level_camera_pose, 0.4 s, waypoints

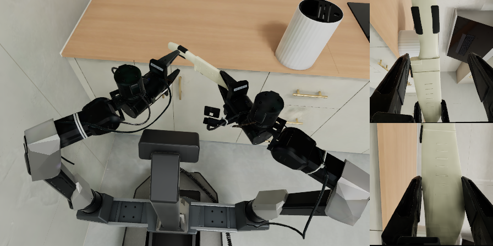R 109 438 413, -38 5 92, -3 -100 5, 43. L -18 425 464, 58 0 81, 0 -100 0, 64. Camera 797, 1 85 53, 100 -2 0
R527610353462505592497400505043 L496606366558500581500400500064

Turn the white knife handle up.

R527607353461503592498400502000 L497606367558500582499400501064
